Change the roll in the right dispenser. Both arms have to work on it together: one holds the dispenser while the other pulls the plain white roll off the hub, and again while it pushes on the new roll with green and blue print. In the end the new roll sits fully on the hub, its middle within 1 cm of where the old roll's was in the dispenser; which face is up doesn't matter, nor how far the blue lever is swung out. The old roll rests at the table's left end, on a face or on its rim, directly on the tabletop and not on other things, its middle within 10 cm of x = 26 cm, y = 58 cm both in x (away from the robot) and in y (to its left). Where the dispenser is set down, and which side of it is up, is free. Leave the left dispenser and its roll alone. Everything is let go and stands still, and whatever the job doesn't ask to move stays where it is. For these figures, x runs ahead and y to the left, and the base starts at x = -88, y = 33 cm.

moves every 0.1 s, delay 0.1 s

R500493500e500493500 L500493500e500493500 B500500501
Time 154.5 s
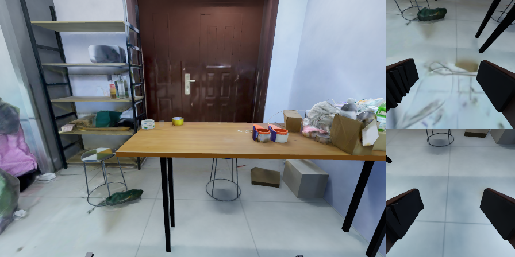C517 R613703388498567574600501502072e618656256 L390701389503566575600496499072e383656257 E500517

R499487499e500486499 L501490498e500486499
R500483499e501482499 L501486498e500482499
R500483499e501482499 L500484498e499482499
R500483499e500482499 L500484498e499482499
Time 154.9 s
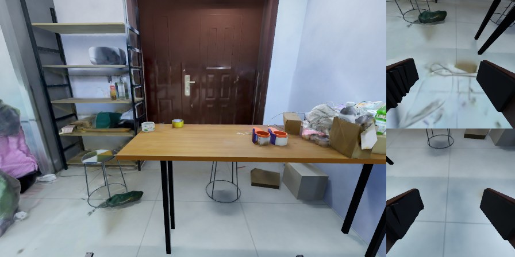C517 R613703388498567574600501502072e618657256 L390701389503566575600496499072e383657257 E500517

R499483499e500482499 L500485499e500482500
R499483499e500482499 L500485499e500482500
R500484499e500482499 L501485499e500483500
R500483499e501483499 L501485498e500483499
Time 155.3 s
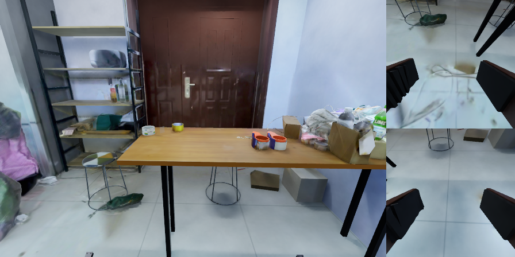C517 R613703388498567574600501502072e618657256 L390701389503566575600496499072e383657257 E500517

R500483499e501482499 L500484498e500482499
R499483499e500482499 L500484499e500482500
R499483499e500482499 L501484499e499482500
R500483499e500482499 L501485498e499482499
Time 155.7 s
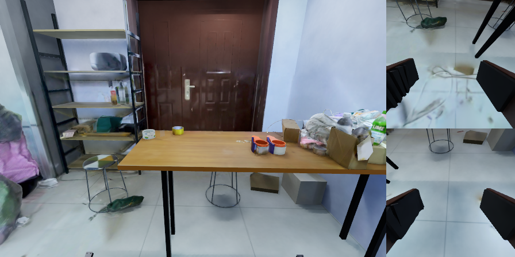C517 R613703388498567574600501502072e618657256 L390701389503566575600496500072e383657257 E500517

R500483499e501482499 L500485498e500482499
R500483499e501482499 L500485499e500483500
R500483499e500483499 L500485499e500483500
R499483499e500482499 L501484499e500482500
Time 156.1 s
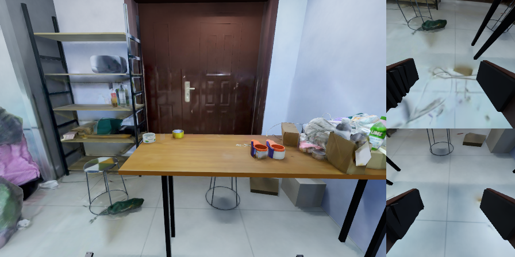C517 R613703388498567574600501502072e618657256 L390701389503566575600496500072e383657257 E500517

R499483499e500482499 L501484498e500482499
R500483499e500482499 L501484498e500482499
R500484499e501482499 L500485499e499482500
R500483499e501482499 L500485499e499482500
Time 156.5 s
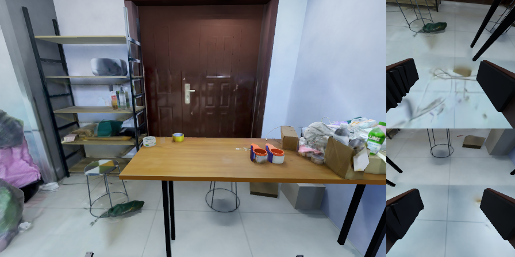C517 R613703388498567574600501502072e618657256 L390701389503566575600496500072e383657257 E500517

R500483499e500483499 L500484499e500483500
R499483499e500483499 L500485499e500483499
R500483499e500482499 L501485499e500482499
R500483499e500482499 L501484498e500482499
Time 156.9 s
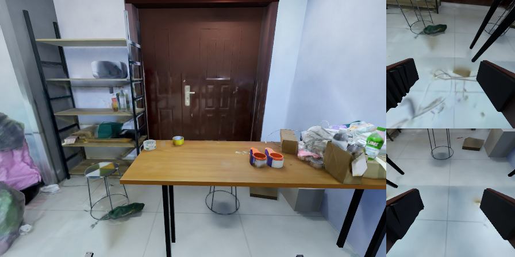C517 R613703388498567574600501502072e618657256 L390701389503566575600496499072e383657257 E500517

R499483499e501482499 L501484498e499482499
R500483499e501482500 L500485499e499482500
R500483499e500482500 L500484499e500482500
R499483499e500482500 L500484498e500482499
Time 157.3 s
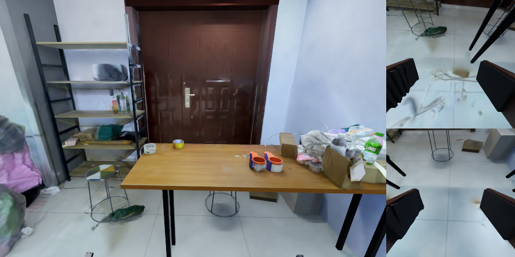C517 R613703388498567574600501502072e618657256 L390701389503566575600496500072e383657257 E500517

R499483499e500482500 L500485499e500482499
R500483499e500482500 L501485499e500482500
R500483499e501482500 L501484499e500483499
R500483499e501482500 L500484498e499483499
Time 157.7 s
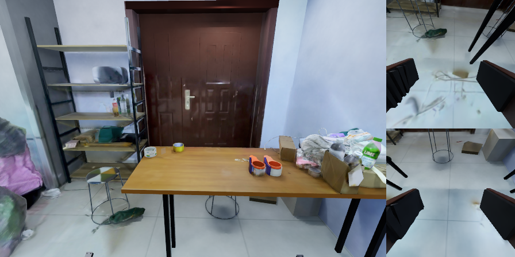C517 R613703388498567574600501502072e618657256 L390701389503566575600496500072e383657257 E500517

R500483500e500482500 L500485498e499482499
R500483499e500482500 L500485499e500482500
R499483499e500482499 L500484499e500482500
R499483499e500482499 L501484499e500482500
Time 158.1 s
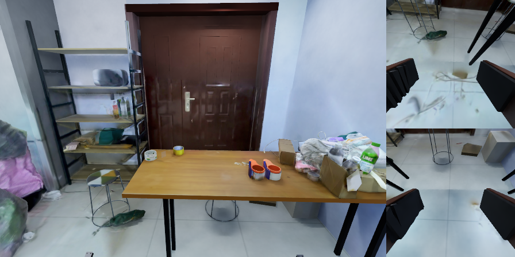C517 R613703388498567574600501502072e618657256 L390701389503566575600496500072e383657257 E500517

R500483499e501482499 L501484499e500482500
R500483499e501483499 L500484498e499483499
R500483499e500483499 L500485498e499483499
R500484499e500482499 L500485499e500482500
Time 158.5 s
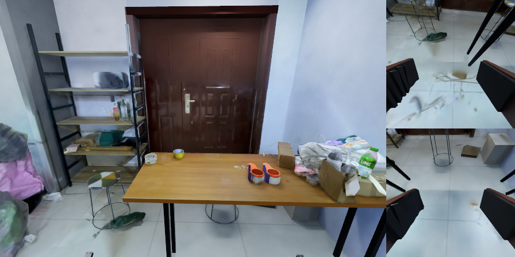C517 R613703388498567574600501502072e618657256 L390701389503566575600496500072e383657257 E500517

R499484499e500482499 L501485499e500482500
R499483499e500482499 L501484499e500482500
R500483499e501482500 L500484498e500482499
R500483499e501482500 L500485498e500482499
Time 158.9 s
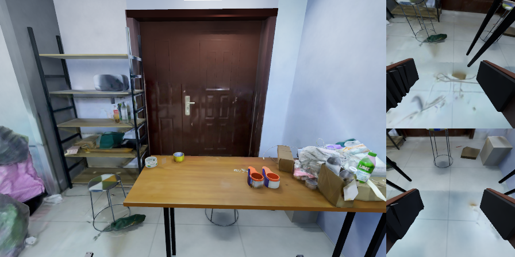C517 R613703388498567574600501502072e618657256 L390701389503566575600496500072e383657257 E500517

R500483499e500482500 L500485499e500482500
R500483499e500482500 L500484499e499482500
R499483499e500483500 L501484499e499483499
R499483499e500483500 L501485499e500483499
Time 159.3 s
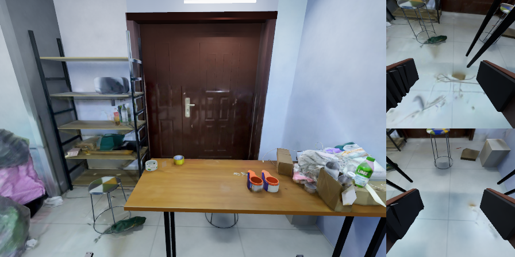C517 R613703388498567574600501502072e618657256 L390701389503566575600496500072e383657257 E500517

R500483499e501482500 L500485499e500482499
R500483499e501482500 L500484498e500482499
R500483499e500482500 L501484498e500482499
R500483499e500482500 L501485499e499482500
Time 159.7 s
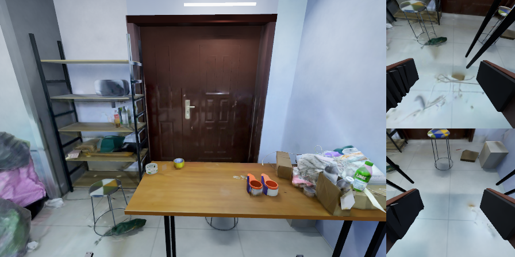C517 R613703388498567574600501502072e618657256 L390701389503566575600496500072e383657257 E500517

R500483499e500482500 L500485499e499482500
R499483499e500482500 L500484498e500482499
R499483499e501482500 L500484498e500482499
R500483499e501482500 L501485499e500482500
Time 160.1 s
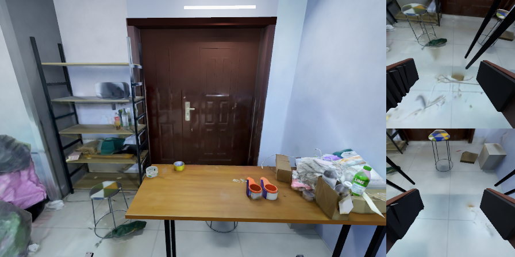C517 R613703388498567574600501502072e618658256 L390701389503566575600496500072e383658257 E500517

R500489500e500489500 L501491499e500489500
R499496500e500496500 L500497499e500496500
Re500499499 Le500499499
Re500499499 L500502498e499499499
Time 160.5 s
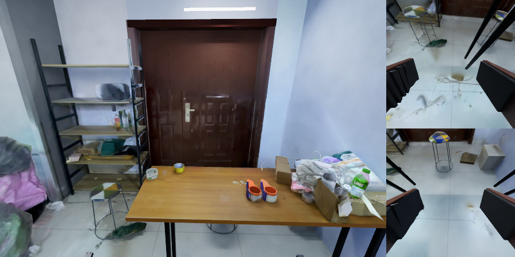C517 R613703388498567574600501502072e619657256 L390701389503566575600496500072e383657257 E500523

Re500499499 L501502498e499499499
Re501499499 L501502499e500499500
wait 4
E500644
E500644
E500600
E500528
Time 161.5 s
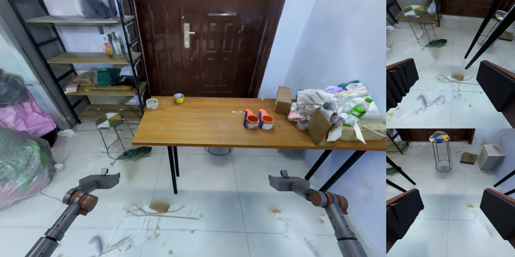C546 R613697383498567574600501502072e619651251 L390695384503566575600496500072e383651252 E500541

hold
hold
R501495498497500500500 L502493498498501498500
R502490496495501500500 L505486497496502495500
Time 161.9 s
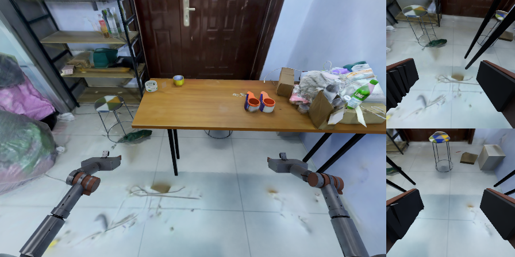C546 R613698382497569572600501503072e619651253 L390694384504567574600494499072e380650254 E500546

R504477494490502500500 L511469496491504490500
R505468491485502501500 L516456493486506486500
R507456491481502501500 L519444493484508483500
R509449489477503501500 L519438493483508482500
